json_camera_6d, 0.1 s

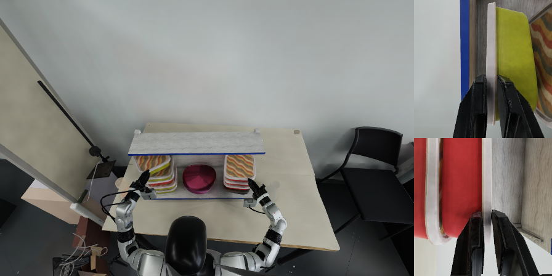R 204 207 886, -48 -67 56, -6 -61 -79, 9. L -266 156 828, 33 -71 62, 2 66 75, 9. Camera 1016, -1 -65 -76
{"right": {"position": [0.204, 0.207, 0.886], "rotation": [-0.874, 0.414, -0.253, -0.064, -0.615, -0.786], "gripper": 0.009}, "left": {"position": [-0.266, 0.156, 0.828], "rotation": [0.944, 0.238, -0.230, 0.017, 0.659, 0.752], "gripper": 0.009}}

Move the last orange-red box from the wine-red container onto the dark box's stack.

{"right": {"position": [0.207, 0.208, 0.888], "rotation": [-0.875, 0.413, -0.253, -0.064, -0.617, -0.785], "gripper": 0.029}, "left": {"position": [-0.239, 0.155, 0.830], "rotation": [0.912, 0.299, -0.281, 0.018, 0.655, 0.755], "gripper": 0.000}}
